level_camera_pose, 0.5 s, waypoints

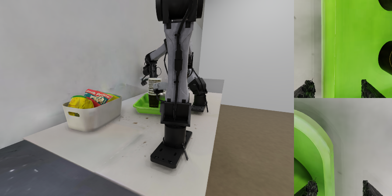R 54 208 1077, 5 92 -38, 18 37 91, 40. L 113 198 677, -15 88 46, 19 -43 88, 40. Camera 265, 0 24 97, 100 -1 0
R513552519505592462518537591040 L528550419485588546519457588040

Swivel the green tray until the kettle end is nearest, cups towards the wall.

R514560514507591459520539590039 L528559420483589541520462590039
